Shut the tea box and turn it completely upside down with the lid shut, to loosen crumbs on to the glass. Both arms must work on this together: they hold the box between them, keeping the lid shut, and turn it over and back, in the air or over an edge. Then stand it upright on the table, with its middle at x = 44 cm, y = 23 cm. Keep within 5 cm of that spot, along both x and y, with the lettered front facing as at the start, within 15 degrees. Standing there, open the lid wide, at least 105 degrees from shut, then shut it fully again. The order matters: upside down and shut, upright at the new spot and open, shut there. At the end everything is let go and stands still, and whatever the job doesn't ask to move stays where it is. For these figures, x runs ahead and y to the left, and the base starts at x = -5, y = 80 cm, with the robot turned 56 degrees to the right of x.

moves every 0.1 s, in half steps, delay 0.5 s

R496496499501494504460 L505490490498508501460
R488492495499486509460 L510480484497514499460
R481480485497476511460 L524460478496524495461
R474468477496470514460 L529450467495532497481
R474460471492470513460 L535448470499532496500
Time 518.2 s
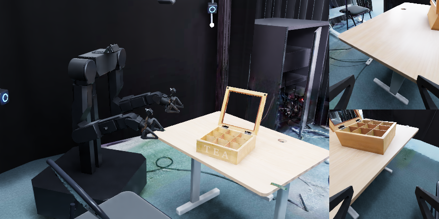C520 R496673637590535472470500405099e381686660 L528678744588539471469500405099e422686791

R474462477494470513468 L533448464496534495500
R474468479494470514487 L533454464497532497500
R474470479496470514500 L534456468497532497500
R476472476496470514500 L533454466497534497500
R475478474495470516500 L536458469497532499500
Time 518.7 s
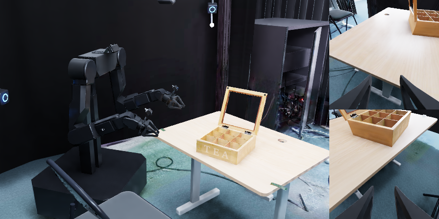C520 R492673637588546492490503401023e379682648 L531670736580536451449496414045e431684795

R476484470495470518500 L538458467497532499500
R476486472498470520500 L535460466497532499500
R476488470496472520500 L538460467497530499500
R478490476496470520500e500412414 L538460469498530501500
R478490476498470520500e501400411 L538460467498532501500
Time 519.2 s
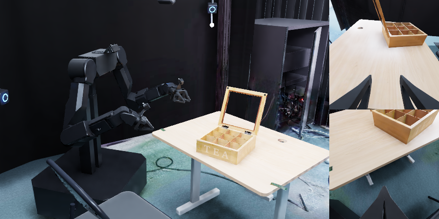C520 R485666637580557520521506402000e376672628 L537656724560529425423494436045e451677800

R473494469495470523500 L540460468498532501500
R474494472497472522500 L540462468496532501500
R478494478498474520500e514412445 L541468472498526501500
R488498481498484513500e506416452 L535484485499514504500
R487502473491492511500 L525488486499512504500
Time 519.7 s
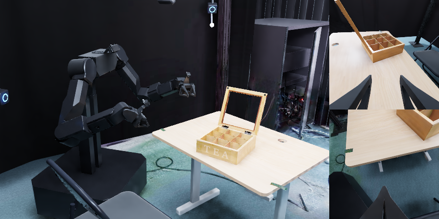C520 R478660634559568545551513415000e377654608 L543642711530523407405494468045e474664798

R491502486498494507500 L515486481499516503500
R492502494500492506500e504456480 L517484476499516503500
R494502489499494504500e503446478 L517478480497512503500
R489500480494498506500 L517488486499508504500
R495502485489486493500 L509496489499508503500
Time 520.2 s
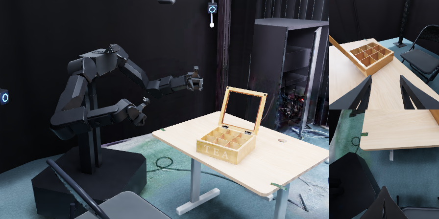C520 R473657630540574554564519426000e380636595 L549633705508519402400496491045e490650793

R496504495486470481500 L509492489499506503500
R503504489484470478500e517488495 L508488487499506503500
R506504494486470475500e518492496 L508488487498508501500
R501504491486472481500 L509488489498506501500
R503502491493486492500 L508494491
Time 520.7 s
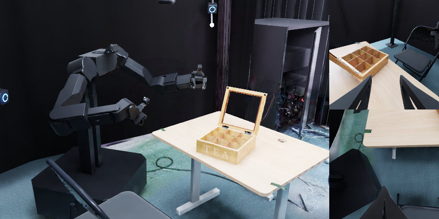C520 R472657631535575557570520431000e381630592 L551630702497518402400496502045e496642789

R507502496 L501498496
R501504496
R499504496
R499504496
R499504496
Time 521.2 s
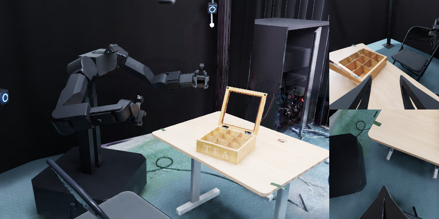C520 R472656630534575557588496453000e384629591 L553627699492518402400496508045e500637786

R499504496
hold
hold
hold
hold
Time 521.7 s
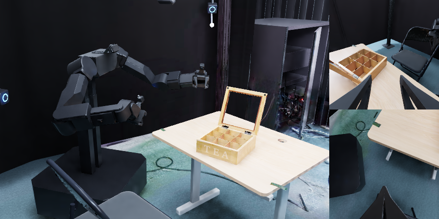C520 R472657630534575557588496453000e385629592 L553627699491517402400496508045e500637785

B504498502
B509496506
B513494508
B517492510
B518491510
B518490511
B518490511
B518490511
B518491511
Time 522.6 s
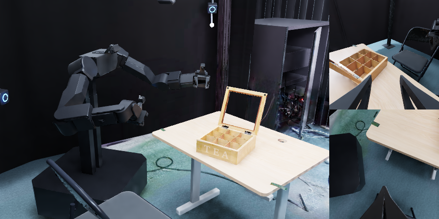C520 R475657629533575557588496454000e388629590 L555627699492517402400496507045e501637785

B518491511
B518491511
B518491511
B518490510
B518490510
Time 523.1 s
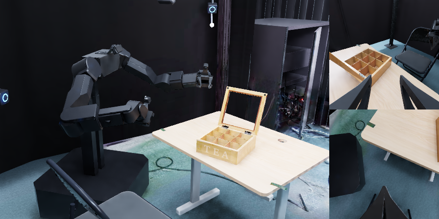C520 R482657627532575558590496456000e396629586 L560627700495517402400496504045e504637784

B518490510
B518491511
B518491511
B518491511
B518491511
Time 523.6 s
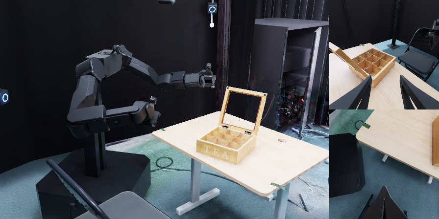C520 R489657626530575559591496458000e405629582 L566627700498517402400496502045e507637783

B518490511
B518490511
B518490511
B518490511
B518491510
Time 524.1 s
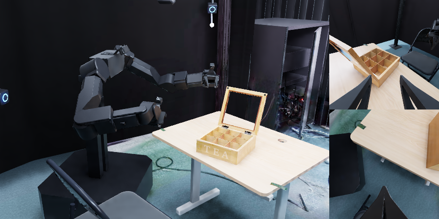C520 R496657625529575559592496461000e412629579 L570627701500517401400496499045e510637782

B518491510
B518491511
B518491511
B518490511
B518490511
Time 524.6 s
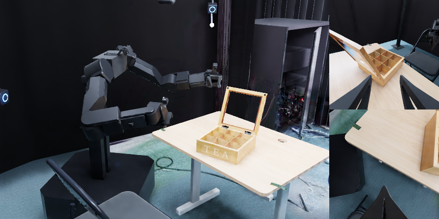C520 R503657624527575560593496463000e421629576 L576627702503517402400496496045e513637782

B518490510
B518491510
B518491510
B518491511
B518491511
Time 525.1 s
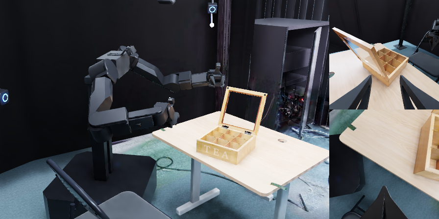C520 R511657623525575561594496466000e430629573 L581627703506517402400496493045e516637781

B518490511
B518490511
B518490511
B518490511
B518491511
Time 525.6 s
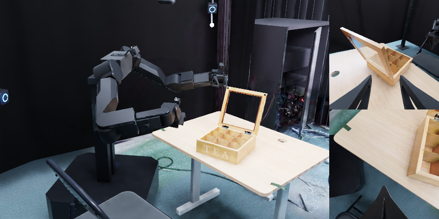C520 R519657622524575561595496468000e439629570 L587627705508517402401496491045e519637780

B518491511
B518491511
B517490510
B517490510
B517490510
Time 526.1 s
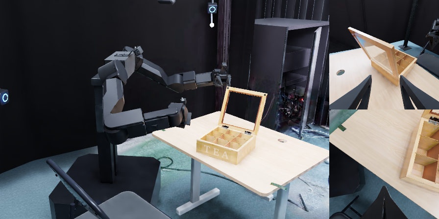C520 R525657622522575562596496471000e447629567 L591627706511517402401496488045e522637780

B518490511
B518491511
B518491511
B518491511
B518491511
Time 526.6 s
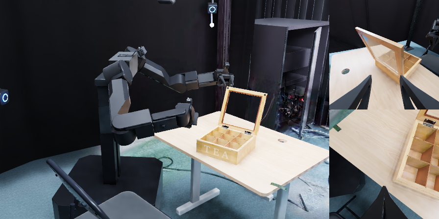C520 R533657622520575563596496473000e456629565 L596627707513517402401496486045e525637780

B518490511
B518490511
B518490511
B518490510
B518490510
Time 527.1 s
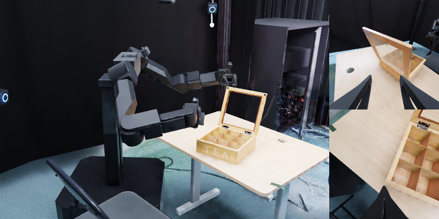C520 R540657622519575563597496476000e465629563 L601627709516517403402496483045e528637779

B518491510
B518491511
B518491511
B518490511
B513492508
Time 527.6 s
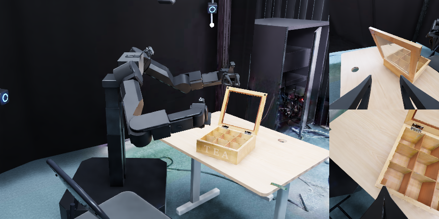C520 R547657622517575564598496479000e474629561 L606627711519517403402496480045e531637779

B509495505
B504497502
hold
hold
hold
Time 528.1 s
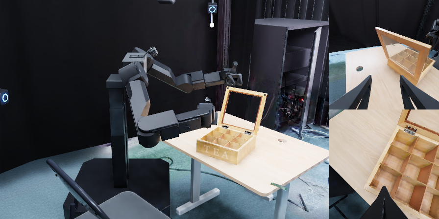C520 R555657622515575564598496481000e482629560 L611627713521517404403496478045e534637779

R500518506498494500500
R498536510496488502500
R502556520498484506500 L500500500
R504566522496482506500 L500502500
R506554518496486506500
R506546526498494504500 L502502500
R510542534 L502504500
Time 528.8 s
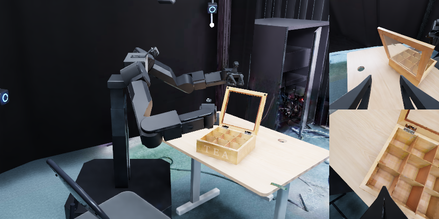C520 R556660622512577563599496486000e486631560 L612627713522517404403496477045e535637779

R504534540e508534522 L500508500
R500530534e504524516 L502506500
R498516526 L502504500
R496508528 L502506500
R486502544502500498500 L502506500
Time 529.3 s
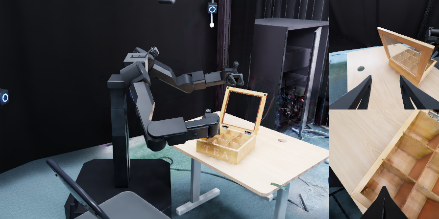C520 R556675628502580560600499497000e492638565 L612628713522518404403496477045e535637779

R478498554502502498500 L502506500
R466496570504506498500 L502506500
R466492578504510496500 L502504502
R462490590504506496500e484536520 L502504502
R462488596504506496500e492536526 L502502502
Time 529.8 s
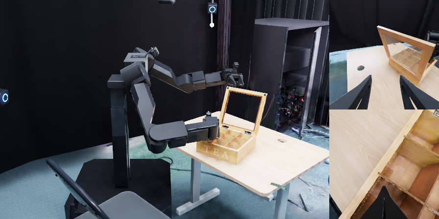C520 R556680634504580561600500493000e492644569 L612628713522518404403496477045e535637778

R468488574 L502502502
R470490576506502496500 L502504502e498494508
R478492580504510498500 L502504502e498494508
R476490574506504498500 L500512504
R478488578506502498500e512526532 L502506508
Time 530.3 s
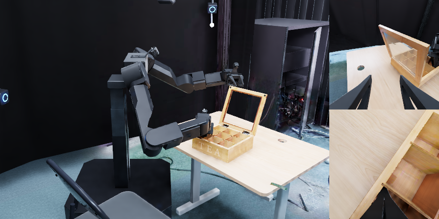C520 R552681648513580558598500478000e488651573 L612629713521518404403496478045e536637778

R484490578502510498500e518526536 L504502508
R484488570 L504502508
R486484582508502496500 L502502506
R498486580504510496500 L500502506498498502500
R496482572506506498500e528520542 L500500504
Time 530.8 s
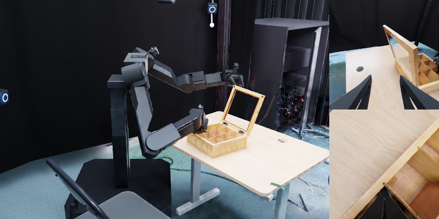C520 R549681661518580558596500470000e488659580 L612629711521517404403496478045e536637778

R496484574508504498500e534514540 L500500504
R504484574502508496500 L500502504
R506482566504506496500 L500504504
R506480578508504498500 L500504504
R520488570502512498500e544510558 L500506504
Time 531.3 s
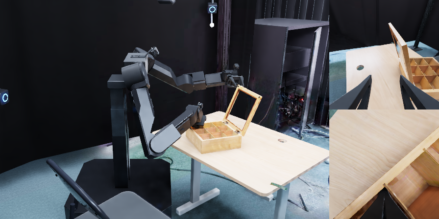C520 R549682676525580555591500459000e492666590 L613630712521518404403496477045e536637778

R516486566504508498500e544500544 L500506504
R514488552502502498500 L500506504e496494512
R518494542502506498500 L500508504e496494512
R506492526 L500512506
R490486506 L502506508
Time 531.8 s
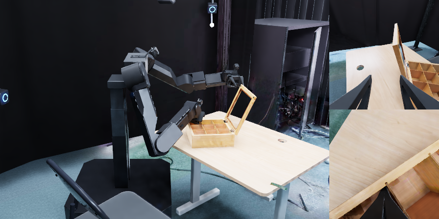C520 R552681692531580552585501448000e498671603 L613631712521518404403496477045e536637778

R478470480e512478466 L500506506
R472456474e514470456 L500506506
R480456468498496494500 L500504506
R488456480 L500506506
R490460486 L500506506
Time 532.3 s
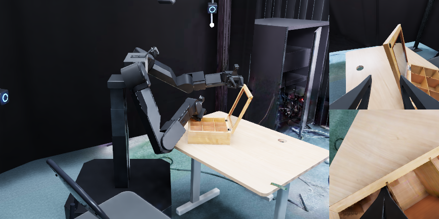C520 R554680699534579551584500445000e503672610 L613631712521517404403495478045e535637779

R496462482e526466468 L500504506
R498466484e532460464 L500506504
R496472484496498492500 L500506502
R490476494 L500504500
R488478496e520472480
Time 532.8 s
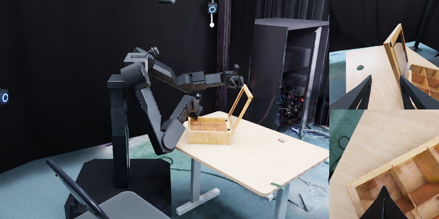C520 R548674694532580552584501446000e505668603 L613631712522516404403495477045e535637779

R490478492e524464474
R494476488498496496500
R494482496 Le498492510
R498486500 Le498492510
R500488498
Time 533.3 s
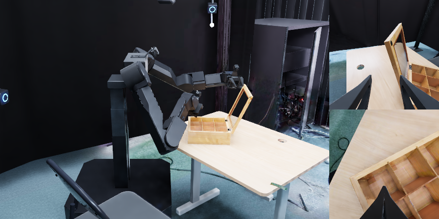C520 R548670692533579551583501445000e508664599 L613632712522517404403495477045e535637779

R500488498 L502490500
R500488498 L500492498
R500488498 L500494498
R500490498 L500494498
R498494500 L500496498
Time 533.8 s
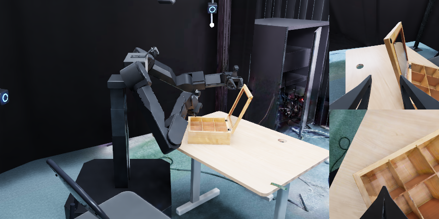C520 R547668691533579551584501445000e510660596 L613633713522517404403495477045e535636780

hold
hold
hold
R506488484506502504540 L500498488500496500500
R510478468512502510540 L502498480500492498500
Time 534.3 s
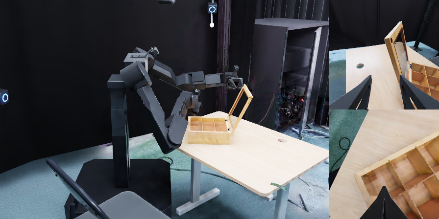C520 R547667691533579552584500446000e510659595 L613633713522517404403494477045e535636780

R526470442516508510535e484454432 L496498464502490496500
R530468434520508514515e478446424 L496502458498486500500
R530474436512508510505 L488496452498494498500
R534482440516510512500 L488490448
R534490440522508520500 L494490450
R538506436512512516500 L494496458
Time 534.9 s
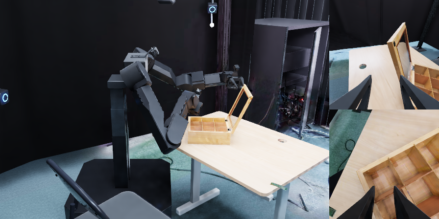C520 R547664687528577558584510446035e509657591 L615632711528518406404495471045e534637780

R540516434512514518500 L490498456
R536512438522510524500 L492504452
R538518440512512518500 L490504456
R546526436512514518500 L478496466500504494500
R538524442522510522500 L470492476504504488500
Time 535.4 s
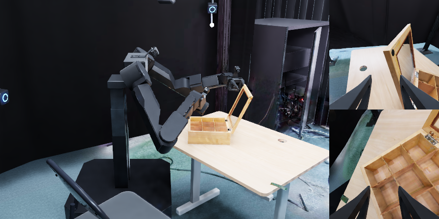C520 R551656674520568570581529449045e502648577 L614632702533518407406495466045e533643776

R538532444512514520500 L474494482502506490500
R540536442514512522500 L460490492504510484500
R538534444524508524500 L444486498508514476500
R540540448512512520500 L452488500506510480500
R538548452514512522500 L454492502506510480500
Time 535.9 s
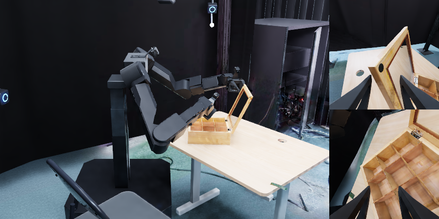C520 R558656662512556582572552454045e496645571 L611631694533518407406499466045e533645773

R536544456524508522500 L444492504506514474500
R536546460514512520500 L458494506504510482500
R536554466516512522500 L458498506504508482500
R534552468526508524500 L448498508506512476500
R534552474518510522500 L458498508504508484500
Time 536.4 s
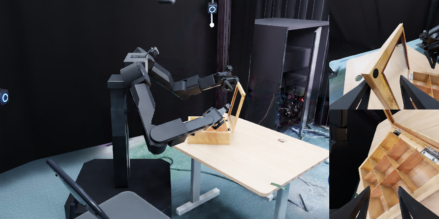C520 R565659651509546588563566459045e493645570 L603629693528518406404514474045e531647775

R532550478512510518500 L462502510504508482500
R528540482516506516500e524506518 L448504510504512474500
R532540484516508516500e528506520 L438510514504514472500
R522546486508504514500 L436514512504514470500
R512530496510514554500 L438516512502512470500
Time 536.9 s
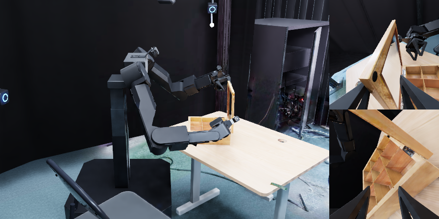C520 R572667642507531595549582470045e495648573 L591628693521518404406532486045e526650779

R508520504510524598500 L436516508500514470500
R492504510504508556500 L436520504500516470500e460520520
R494490504e492512506 L438520500498516470500e460504544
Re492524516 L436538510506516468500
R502498508 L440544508504514470500
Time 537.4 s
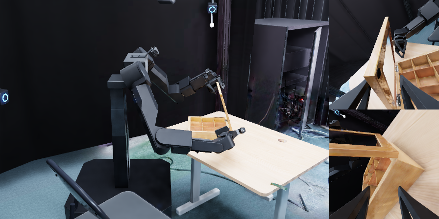C520 R579675637509520598523595479045e499650576 L576633696513520403417556500045e519656781

R492512516 L438550500502518472500
R492512512 L442552502504518472500
R494510508 L448558504504516474500
R498504506e494520514 L454560504502516472500
Re494518514 L460566504502516474500
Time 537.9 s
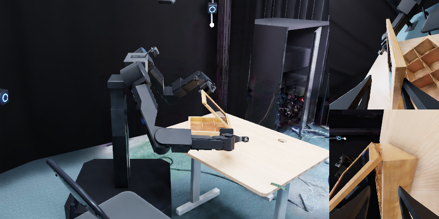C520 R579673636509521597500598479045e498650576 L564639698506517402434575508045e510659787

R502494502 L466566504500514474500
R500496496 L476556504500510482500
R500500496 L486550504502506490500
L494536508500502490500
L498530514500500492500
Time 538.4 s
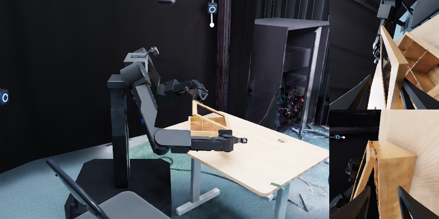C520 R578676638507521598498598479045e498652577 L553653698497517402461590517045e501658797

L500526522
L504520528502498498500
L506512534
L506514540
L538514530502490502500
